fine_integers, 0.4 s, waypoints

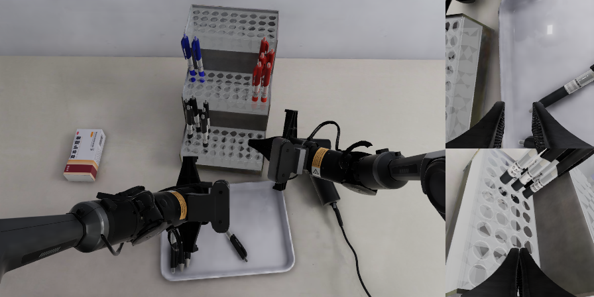R 423 -36 75, 45 80 -38, 74 -11 66, 0. L 286 53 85, 46 -39 -80, -87 -3 -49, 23. Camera 12 5 718, 52 4 -85, 4 -100 -2
42274,-3647,7496,-15015,-19974,-16545,0,28580,5297,8480,-19782,21327,-9713,2262

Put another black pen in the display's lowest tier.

41884,-3813,6527,-15210,-20052,-16115,0,27416,3225,6775,-15183,24840,-4947,2216
